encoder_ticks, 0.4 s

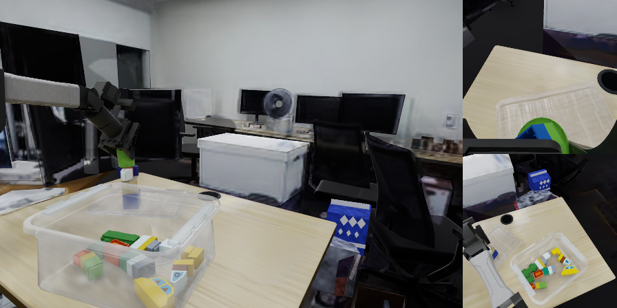R joints 20 134 127 -35 0 0, 570 208 172, 71 26 -66, 34 -94 0, 55. Camera 75 -589 401, 79 57 -23, 60 -80 3
2275,3567,3493,1654,2047,2052,55

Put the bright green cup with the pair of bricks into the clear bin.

2236,3450,3422,1608,2079,2075,14
